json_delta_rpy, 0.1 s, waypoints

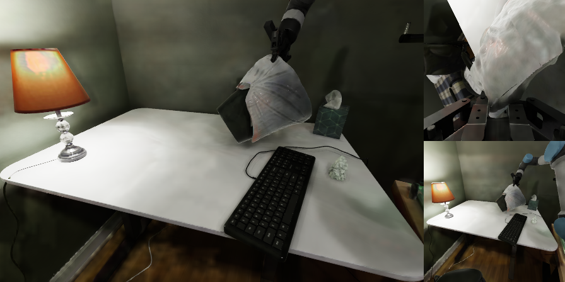R 533 -329 326, 9 68 -73, -30 -68 -67, 13. Camera 367 424 389, 44 -78 -44, -88 -48 0

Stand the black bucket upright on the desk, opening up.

{"arm": {"position": {"x": 47.1, "y": 78.7, "z": 36.3}, "rotation": {"roll": -12.6, "pitch": 4.7, "yaw": 16.7}, "grip": 0.00}}
